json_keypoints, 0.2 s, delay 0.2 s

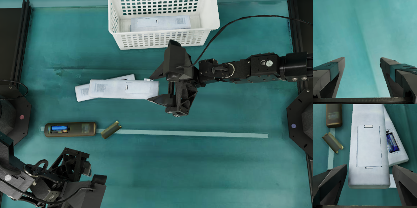R 60 17 141, 2 80 -60, 100 -6 -4, 49. L -179 174 117, -5 -28 -96, -97 25 -2, 39. Camera -164 3 809, 26 0 -96, 1 -100 0
{"right": {"points": [56.6, -79.4, 212.6, 25.2, 19.1, 142.6, 93.9, 14.9, 139.7]}, "left": {"points": [-172.3, 207.7, 232.1, -207.4, 181.6, 116.5, -150.1, 166.8, 117.6]}}

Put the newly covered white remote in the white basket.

{"right": {"points": [118.1, -104.1, 230.8, 93.1, -4.7, 163.0, 145.6, -6.9, 160.8]}, "left": {"points": [-172.5, 207.7, 232.1, -207.9, 181.6, 116.5, -149.6, 166.5, 117.7]}}
